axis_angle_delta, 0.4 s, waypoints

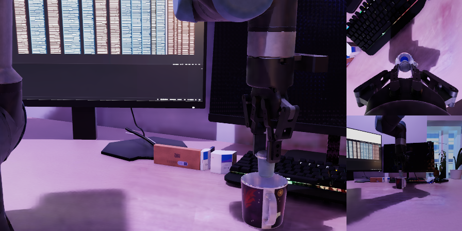R 372 -294 133, 0 0 -100, -67 -74 0, 35. Camera -312 -465 337, 87 44 -21, 45 -89 0

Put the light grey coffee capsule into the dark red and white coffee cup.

position: 0.1 0.3 -3.2; rotation: -0.87 -0.46 -0.14 0.7; gripper: 0.0
